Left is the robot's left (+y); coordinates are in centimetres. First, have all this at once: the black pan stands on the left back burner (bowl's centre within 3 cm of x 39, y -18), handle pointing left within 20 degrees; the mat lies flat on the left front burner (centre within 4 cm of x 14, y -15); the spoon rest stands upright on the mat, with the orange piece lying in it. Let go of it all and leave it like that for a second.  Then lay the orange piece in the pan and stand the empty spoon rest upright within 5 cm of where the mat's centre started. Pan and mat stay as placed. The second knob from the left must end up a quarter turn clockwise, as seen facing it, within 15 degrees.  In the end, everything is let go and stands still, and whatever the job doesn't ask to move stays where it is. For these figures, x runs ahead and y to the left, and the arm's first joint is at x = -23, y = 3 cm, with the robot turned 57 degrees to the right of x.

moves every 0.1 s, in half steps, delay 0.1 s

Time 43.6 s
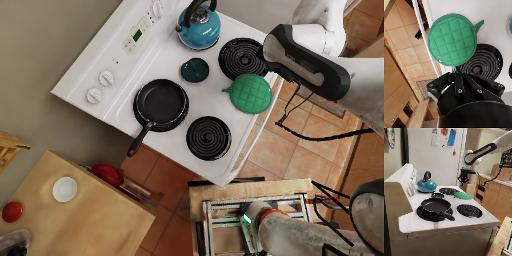C577 R582666345499600501426499567000e586560232

R528534506
R523526504
R520524502
R521524500498498499500
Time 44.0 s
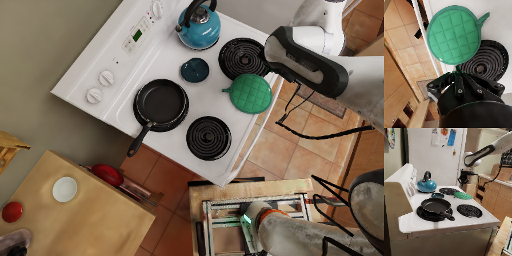C577 R585669347500600501426499568000e587561234

R521526500
R522530498
R518526496
R514522496
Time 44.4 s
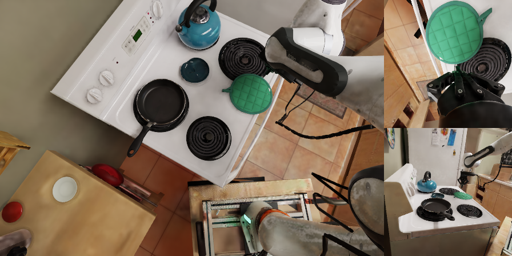C577 R586671348499600501427499568000e587562235

R512516495
R512512495
R510512494
R511512492
